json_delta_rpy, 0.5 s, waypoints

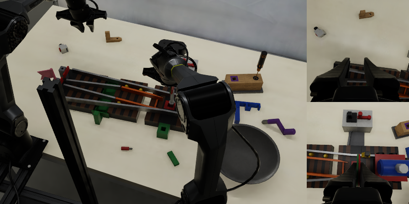R 331 -79 158, 49 7 -87, 16 -99 1, 6. L 418 272 186, 26 2 -96, 33 -94 7, 28. Camera -360 -317 960, 57 25 -78, 40 -92 0

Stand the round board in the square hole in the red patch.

{"right": {"position": {"x": 1.5, "y": 4.4, "z": -8.0}, "rotation": {"roll": 0.6, "pitch": -0.1, "yaw": 0.4}, "grip": 0.00}, "left": {"rotation": {"roll": 0.0, "pitch": 0.0, "yaw": 0.1}}}
